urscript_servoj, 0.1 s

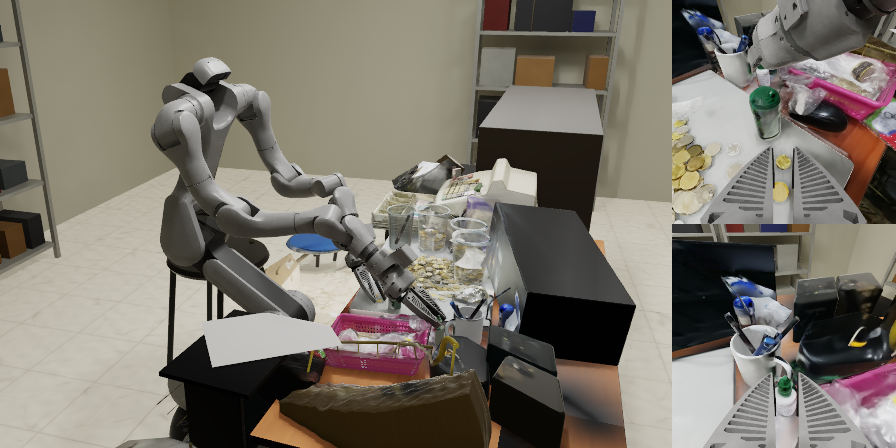R joints -49 6 -4 -78 9 -42 -23, 768 -207 40, 80 -16 -57, -20 -98 -1, 29. L joints 57 15 34 -105 -12 57 -12, 571 -88 17, 54 -53 -65, -70 -72 0, 25. Camera 1020 -1665 840, -33 88 -34, 94 35 0
servoj([-0.8493, 0.1023, -0.0719, -1.3598, 0.1646, -0.7413, -0.4054]) # right
rq_move(193) # right
servoj([0.9886, 0.2555, 0.5923, -1.8263, -0.2154, 0.9992, -0.2022]) # left
rq_move(201) # left

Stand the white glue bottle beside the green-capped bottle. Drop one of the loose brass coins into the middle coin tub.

rq_move(195) # right
servoj([0.9893, 0.2561, 0.5922, -1.8262, -0.2155, 1.0034, -0.2018]) # left
rq_move(203) # left
